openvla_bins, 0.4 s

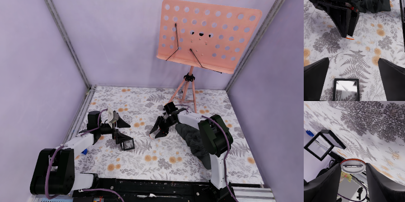R 13 207 895, -66 51 55, 70 68 22, 42. L -128 170 797, 97 -3 22, 20 61 -76, 80. Camera 875, 1 -64 -77

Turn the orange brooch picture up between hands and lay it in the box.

130 120 112 130 88 162 0 146 124 127 121 141 133 236
